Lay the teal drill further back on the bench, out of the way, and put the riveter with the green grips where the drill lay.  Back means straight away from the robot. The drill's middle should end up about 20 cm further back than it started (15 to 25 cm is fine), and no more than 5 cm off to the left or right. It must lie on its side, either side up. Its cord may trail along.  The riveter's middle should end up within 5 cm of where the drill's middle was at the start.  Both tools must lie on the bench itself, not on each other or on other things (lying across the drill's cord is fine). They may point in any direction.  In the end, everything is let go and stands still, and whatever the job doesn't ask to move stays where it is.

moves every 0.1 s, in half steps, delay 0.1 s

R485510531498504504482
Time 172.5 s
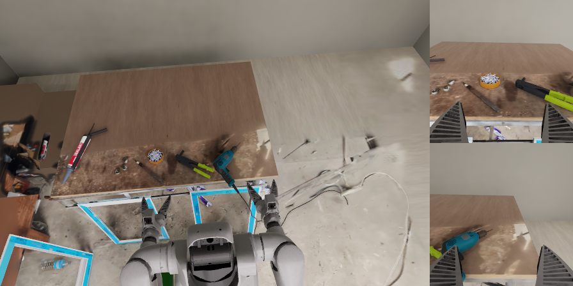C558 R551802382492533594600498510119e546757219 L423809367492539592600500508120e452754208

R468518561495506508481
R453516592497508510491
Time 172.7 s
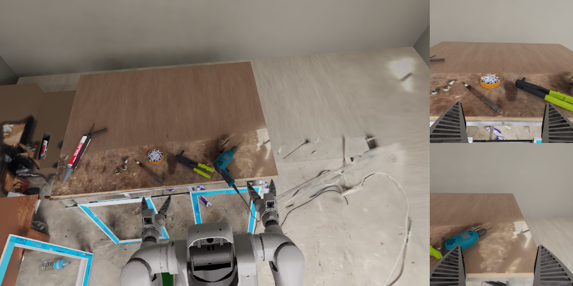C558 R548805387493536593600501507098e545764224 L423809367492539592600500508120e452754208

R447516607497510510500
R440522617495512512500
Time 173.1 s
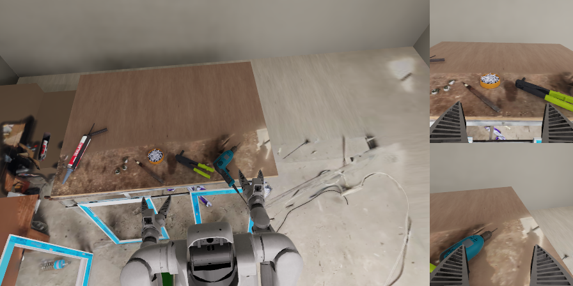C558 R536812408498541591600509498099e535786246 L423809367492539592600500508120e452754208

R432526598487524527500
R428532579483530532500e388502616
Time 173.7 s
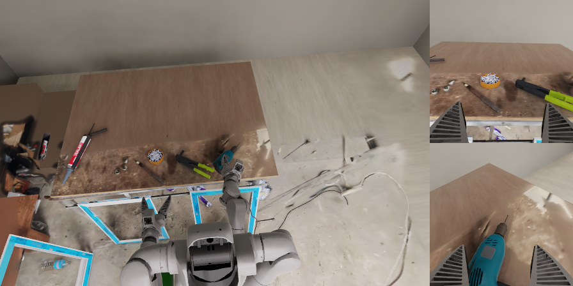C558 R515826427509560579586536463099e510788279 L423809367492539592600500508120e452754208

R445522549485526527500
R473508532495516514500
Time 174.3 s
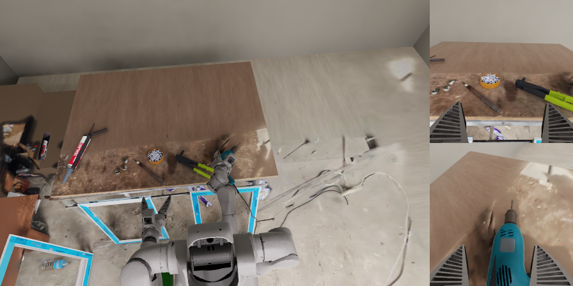C558 R508828433511566574576543451099e509789290 L423809367492539592600500508120e452754208

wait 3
R502534516494498503500
R505568533487496507500
R501572532489498507500
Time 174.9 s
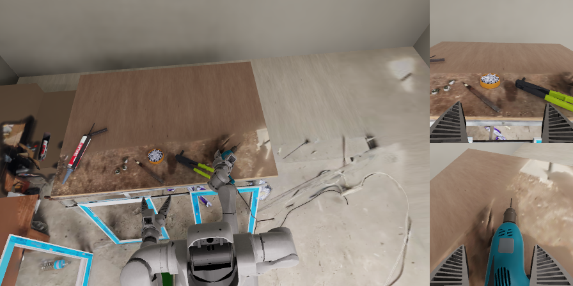C558 R509836436509570571575542449099e509789293 L423809367492539592600500508120e452754208

R491560527495500506500
R494544518e524516518
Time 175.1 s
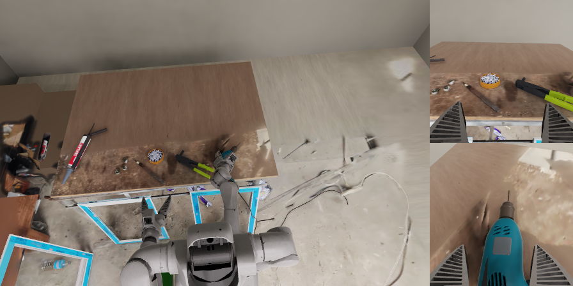C558 R508842439508571570575542449099e510790296 L423809367492539592600500508120e452754208

R499530510e529518513
R505516507500500498460
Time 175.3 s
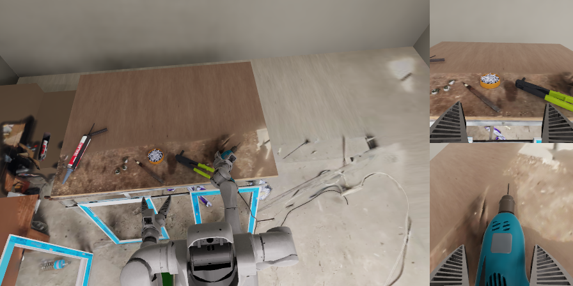C558 R508845440507571570574543448099e512791298 L423809367492539592600500508120e452754208

R500510502498500498460
R496504502500498500460
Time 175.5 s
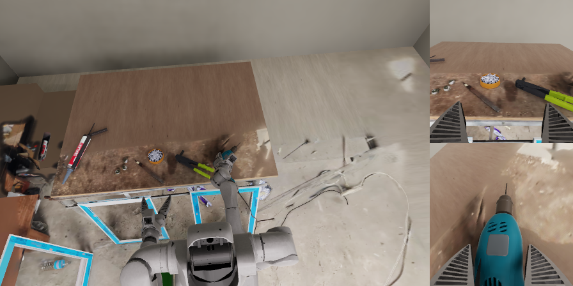C558 R508846440508571569575542448071e513792298 L423809367492539592600500508120e452754208

R498502500500498500460e508504501
R498502500500500502460
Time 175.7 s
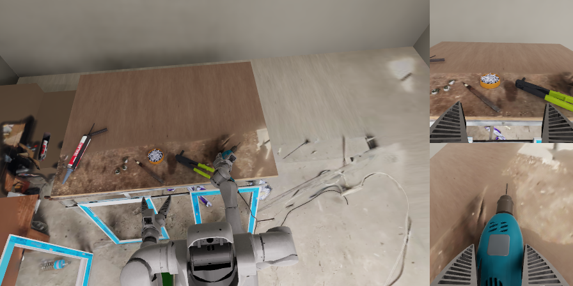C558 R508846440508571570575542449071e513792298 L423809367492539592600500508120e452754208

R498504498500500502460
R498504498
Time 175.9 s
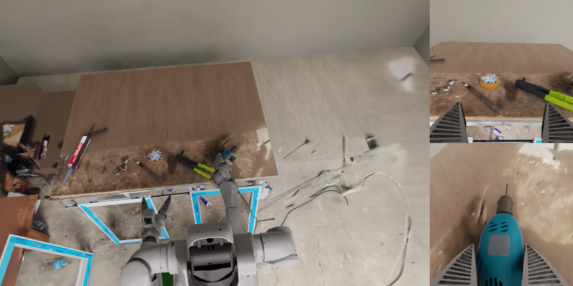C558 R508846440508571570575542449071e514792298 L423809367492539592600500508120e452754208

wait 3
R496480504500496500490
R493456509500492500490
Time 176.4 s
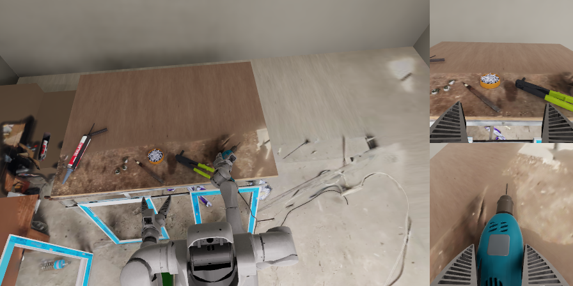C558 R508846440507572569575542449071e514792299 L423809367492539592600500508120e452754208

R490436543500482502490
R485422575504476502490
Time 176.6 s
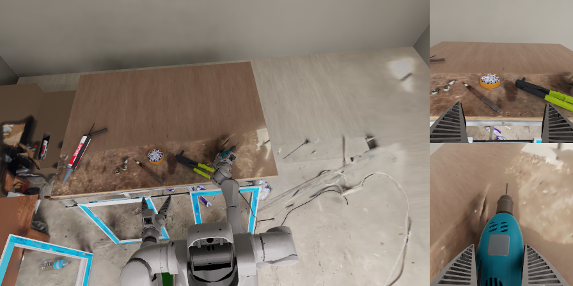C558 R507842442503573568578541453071e514792303 L423809367492539592600500508120e452754208

R477440608506468501490
R469468628504462500490
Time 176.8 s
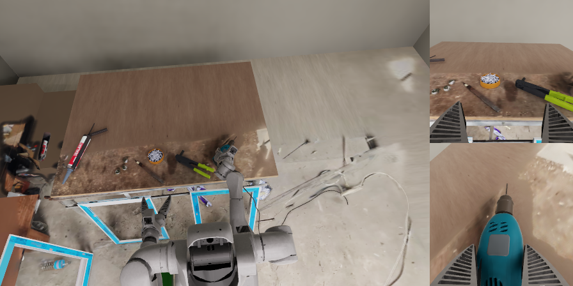C558 R504838451495573568582542462071e516790314 L423809367492539592600500508120e452754208

R475482634504464498490
R477480634506466501490
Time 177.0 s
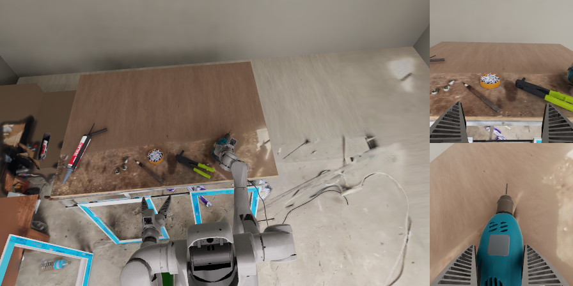C558 R501839463486573567587541473071e521788327 L423809367492539592600500508120e452754208

R483490617504472500490
R494496602504480498490
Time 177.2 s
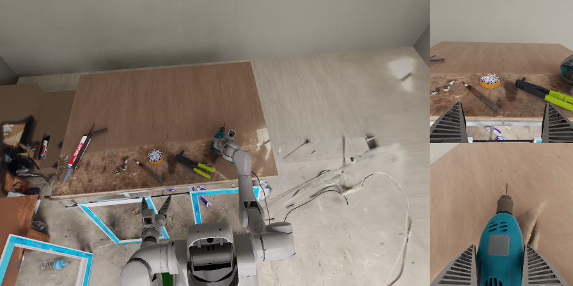C558 R498840473478573565589542483071e526783338 L423809367492539592600500508120e452754208

R494498582504488500490
R495494568504494502490
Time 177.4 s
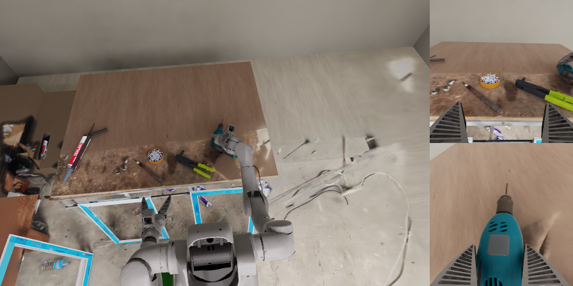C558 R497843480474573563590542488071e529778346 L423809367492539592600500508120e452754208

R500488542
R502480524
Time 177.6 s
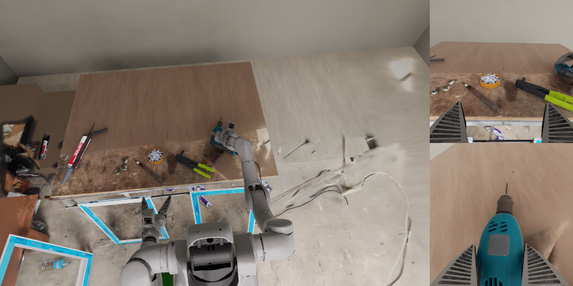C558 R497844483474573563590542489071e530775350 L423809367492539592600500508120e452754208

R500478516
R499482514
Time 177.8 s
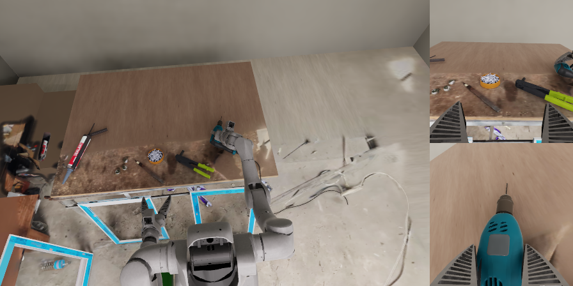C558 R497843484474573563590542489071e531775350 L423809367492539592600500508120e452754208

R499482512
R499482512
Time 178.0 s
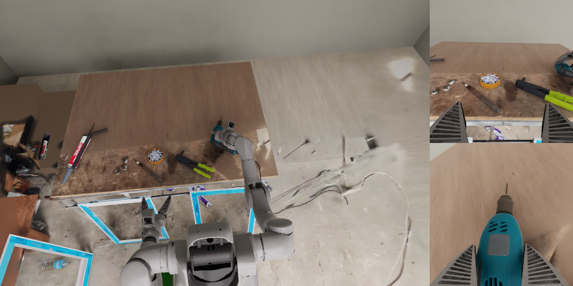C558 R497843484474573563590542489071e531775350 L423809367492539592600500508120e452754208

R499486510
R499490506
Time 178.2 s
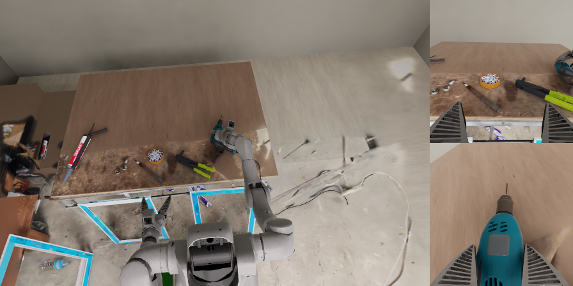C558 R497842485474572564590542489071e531775351 L423809367492539592600500508120e452754208

R500494504
hold
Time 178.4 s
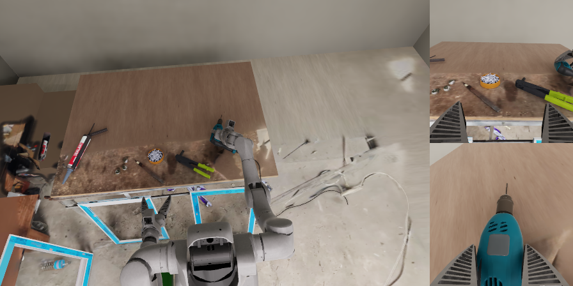C558 R497841485474572564590542489071e531774351 L423809367492539592600500508120e452754208

hold
hold
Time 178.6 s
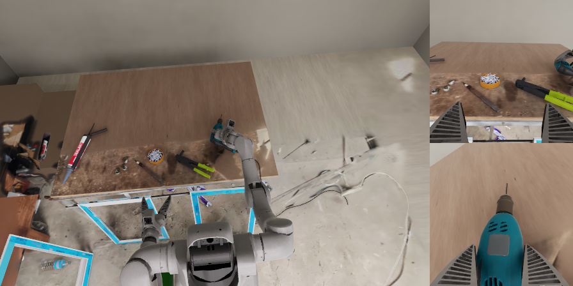C558 R497841485474572564590542489071e531774351 L423809367492539592600500508120e452754208

hold
R500512500502500500490
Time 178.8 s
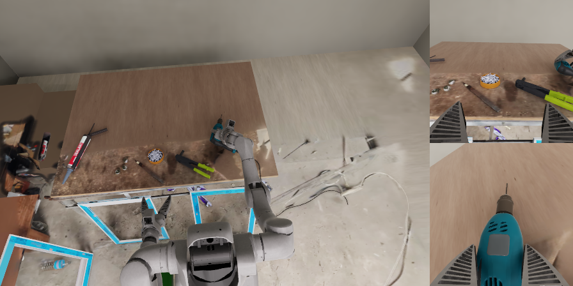C558 R497841485474572564590542489071e531774351 L423809367492539592600500508120e452754208

R500524500
R502532496
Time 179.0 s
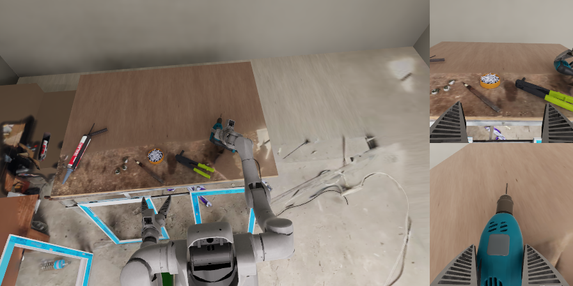C558 R496841486473571565590543490071e531775350 L423809367492539592600500508119e452754208

R505530494
R504522496500500498529
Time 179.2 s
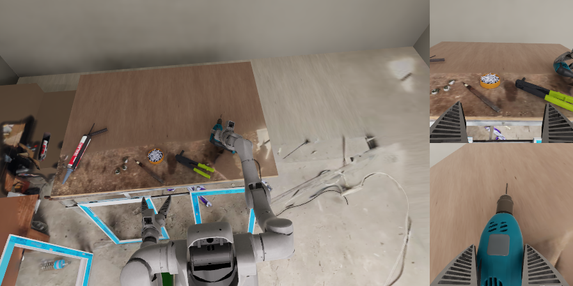C558 R496844486473571565590543490071e531775350 L423809367492539592600500508119e452754208

R505518494500500498529
R505516492498500498526
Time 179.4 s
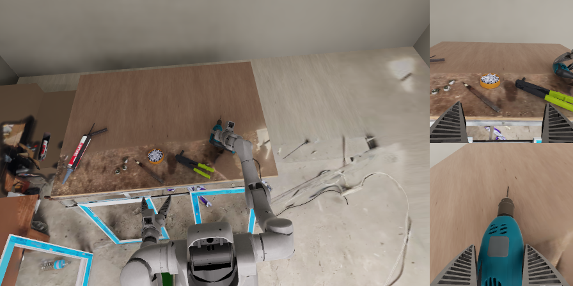C558 R496843487473570567590544491092e531775350 L423809367492539592600500508119e452754208

R507524487496500498506
R507522489
